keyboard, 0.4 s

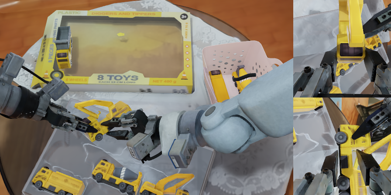R -93 770 363, -84 48 23, -35 -83 43, 29. L -134 766 364, 73 68 1, 52 -56 -64, 35. Camera 931, 0 86 50, 100 0 0

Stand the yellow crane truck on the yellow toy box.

R> d12 r8 s5 L> a1 f1 x35
